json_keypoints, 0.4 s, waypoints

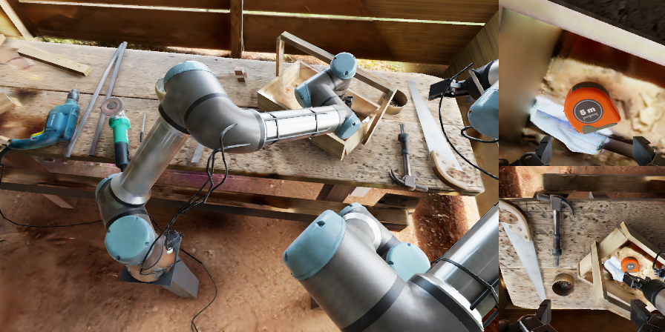R 381 -423 431, 50 0 -86, 0 100 -1, 88. L 623 -219 109, 35 -12 -93, 28 96 -2, 88. Camera -180 44 963, 50 3 -86, 9 -100 2
{"right": {"points": [320.7, -423.0, 534.8, 381.4, -477.2, 431.4, 380.9, -369.6, 430.8]}, "left": {"points": [581.5, -204.3, 221.0, 638.2, -167.1, 108.4, 608.1, -270.3, 110.5]}}

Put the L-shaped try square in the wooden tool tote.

{"left": {"points": [591.3, -185.7, 261.4, 659.2, -177.8, 149.0, 587.1, -257.7, 151.4]}}
